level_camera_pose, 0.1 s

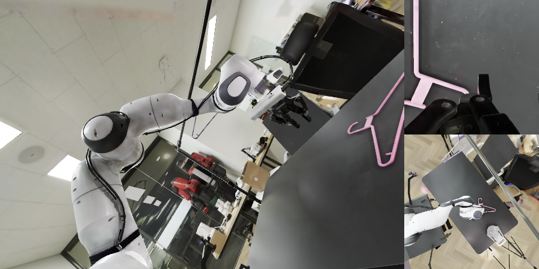R 403 179 530, -6 96 27, -37 -27 89, 38. Camera 378, 30 -19 93, 52 85 0
R601545383494596527463473589038

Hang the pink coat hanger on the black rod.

R605563373499600507466493594038
